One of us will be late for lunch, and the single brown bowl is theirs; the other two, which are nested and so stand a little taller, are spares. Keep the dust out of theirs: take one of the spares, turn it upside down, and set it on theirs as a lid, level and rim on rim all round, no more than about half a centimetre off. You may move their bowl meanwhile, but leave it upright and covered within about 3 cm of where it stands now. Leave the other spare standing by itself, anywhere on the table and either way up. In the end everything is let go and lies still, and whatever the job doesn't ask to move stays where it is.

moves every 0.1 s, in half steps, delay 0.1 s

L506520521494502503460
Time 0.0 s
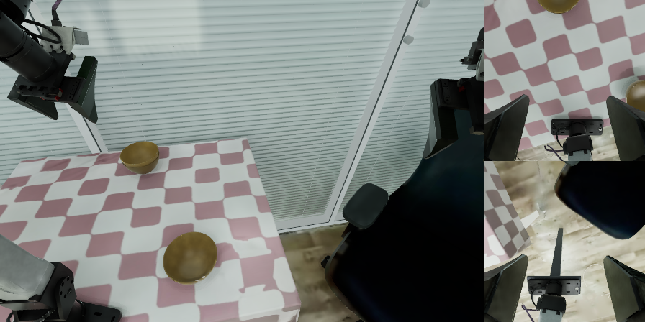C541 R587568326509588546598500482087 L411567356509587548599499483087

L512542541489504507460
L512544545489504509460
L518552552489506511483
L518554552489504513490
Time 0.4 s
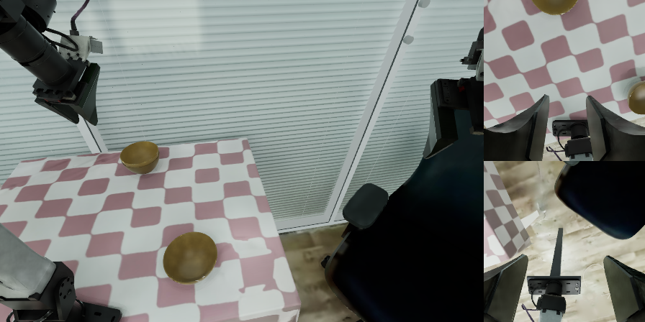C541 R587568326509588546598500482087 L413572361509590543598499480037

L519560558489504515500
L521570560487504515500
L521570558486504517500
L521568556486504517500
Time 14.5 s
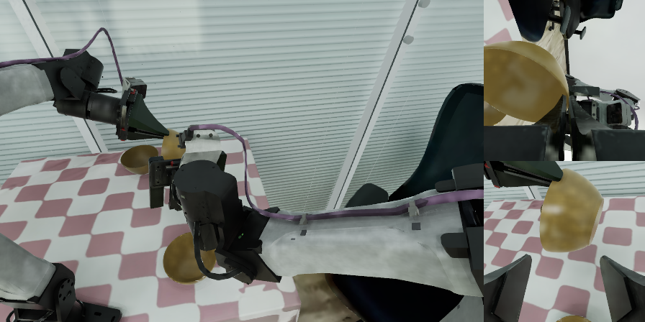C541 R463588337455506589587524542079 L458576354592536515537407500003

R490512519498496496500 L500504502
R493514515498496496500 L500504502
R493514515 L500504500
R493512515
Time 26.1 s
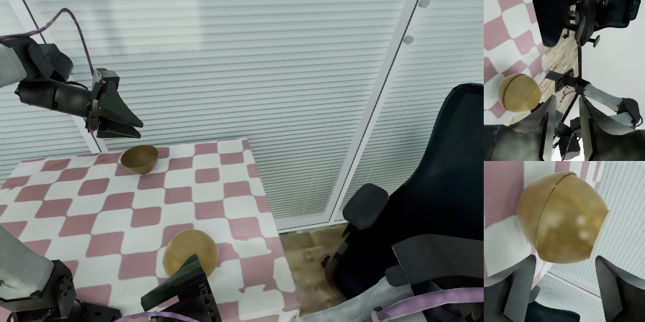C541 R474621299461545580477411539068 L443574355587545522546411498026

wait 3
R497500506
R495498512500502500500
R493496513
R489492513
R487492515
R484492517
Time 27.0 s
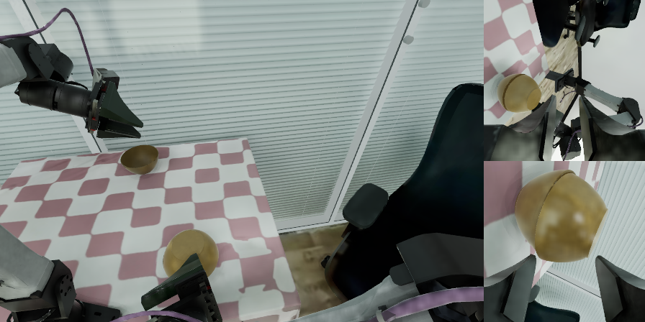C541 R474620299461545581477411539068 L443574355587545522546411498026

R483492515
R481492510
R479492508
R479492506
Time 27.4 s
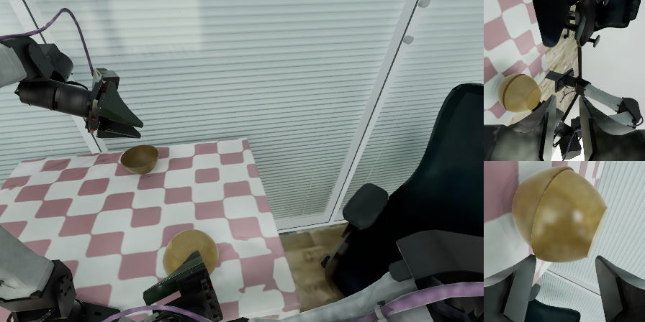C541 R475620300462545581478411539068 L443574355587545522546411498026

R479492506
R486498505
R492504503
R496508502
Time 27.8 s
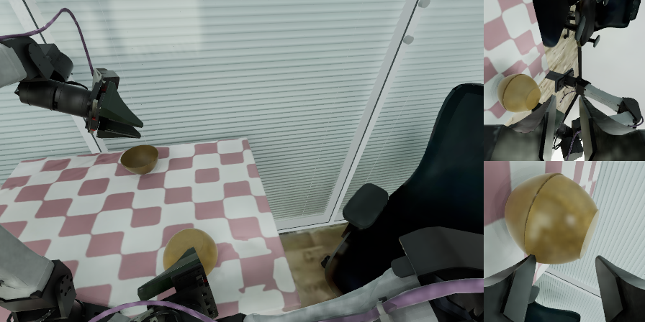C541 R473618301461544581479410539068 L443574355587545522546411498026

R496508500
R498506500
R498504500
hold
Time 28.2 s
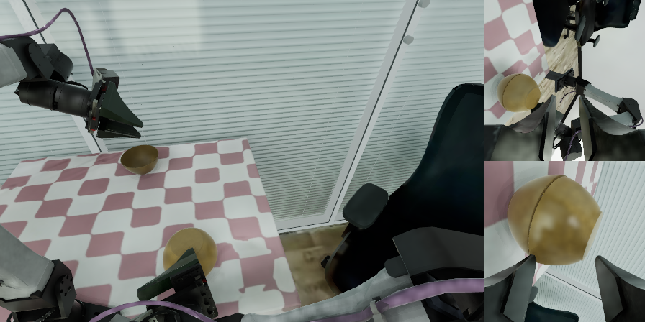C541 R472619301461545580477411539068 L443574355587545522546411498026

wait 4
R505496490
R510494479
R511490467500500502512
R513488463500502502512
R513484463502504502508
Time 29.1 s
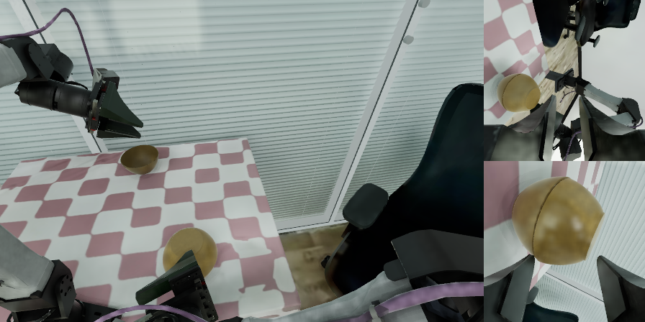C541 R472620299460546579476411539075 L443574355587545522546411498026

R516476473502506502500
R516474479504508504500
R518474481504508504500
R518474481504506504500
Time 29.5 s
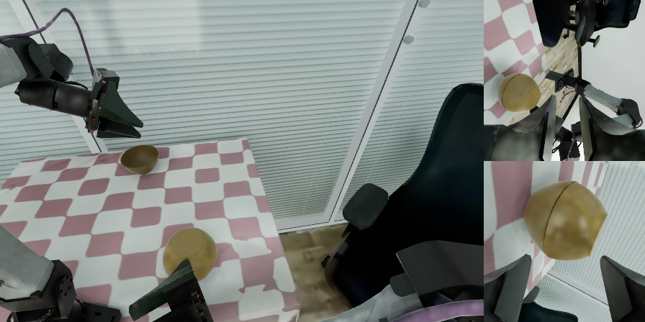C541 R472620294460547579475412540079 L443574355587545522546411498026

R518472481504506504500
R517472485504506504500
R515470489505508507500
R514470495505508507500
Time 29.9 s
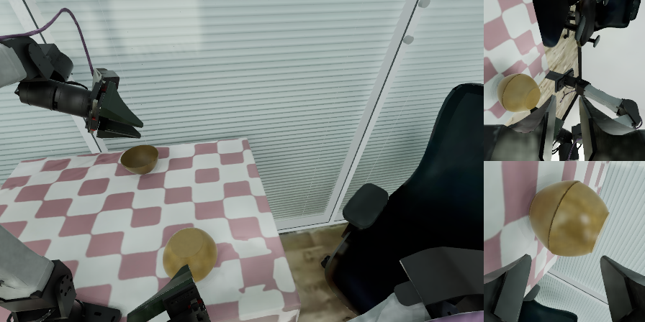C541 R472620292460547579474412540079 L443574355587545522546411498026

R514472497505506507500
R514474497503506506500
R514474497504506504500
R512478499504504504500
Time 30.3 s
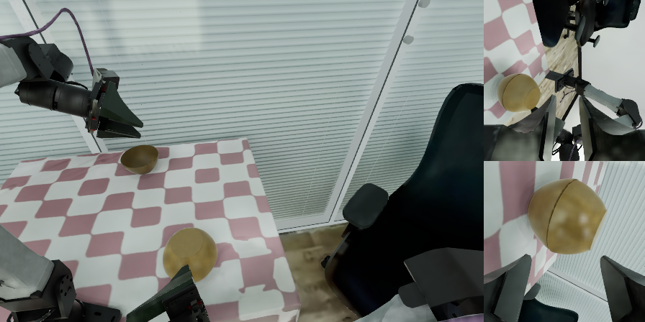C541 R473619291461546579475411540079 L443574355587545522546411498026

R508486501
R506494501
R504500500
R504504498
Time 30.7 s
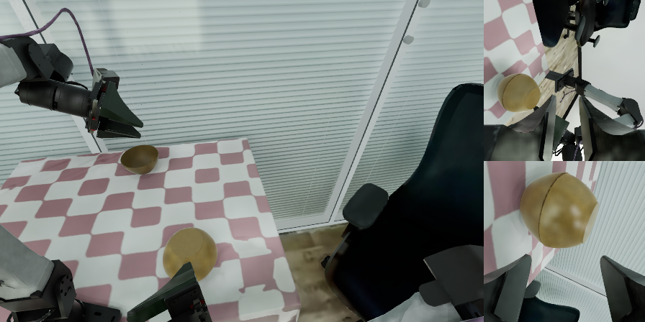C541 R474616291461544581478410539079 L443574355587545522546411498026

R502504500
R502504500
R502504500
R502504500
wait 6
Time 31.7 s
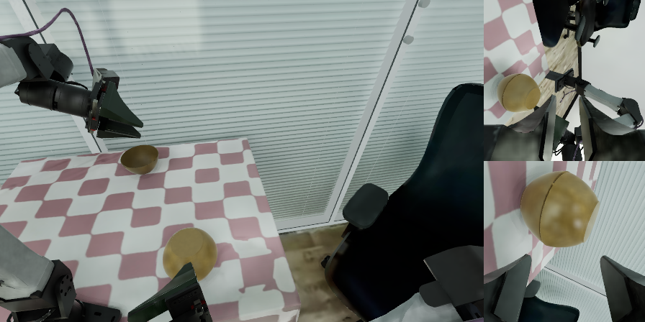C541 R474616291461544581478410538079 L443574355587545522546411498026

hold
hold
hold
hold
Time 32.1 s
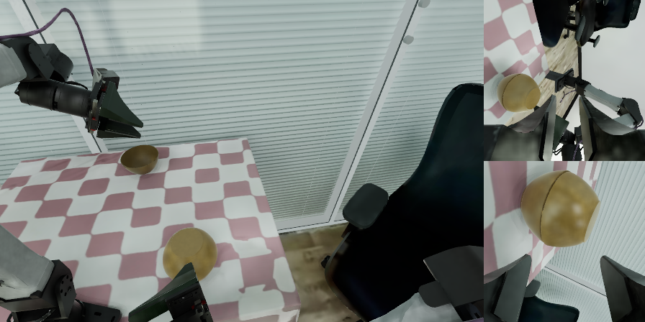C541 R474616291461544581478410538079 L443574355587545522546411498026

hold
hold
hold
hold
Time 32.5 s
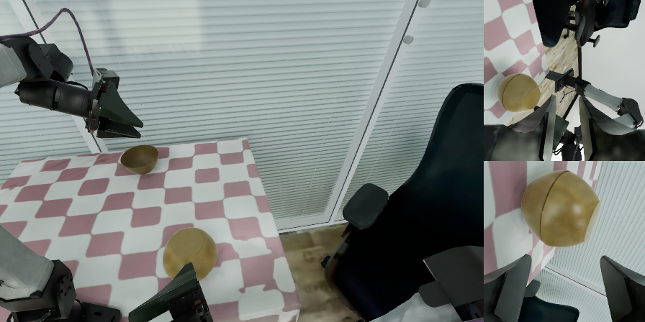C541 R474616291461544581478410538079 L443574355587545522546411498026

hold
hold
hold
hold
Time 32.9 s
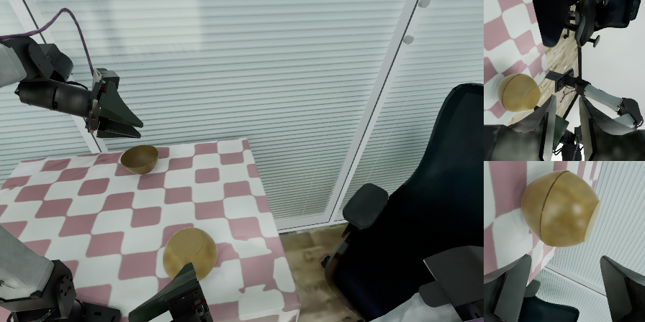C541 R474616291461544581478410538079 L443574355587545522546411498026

done
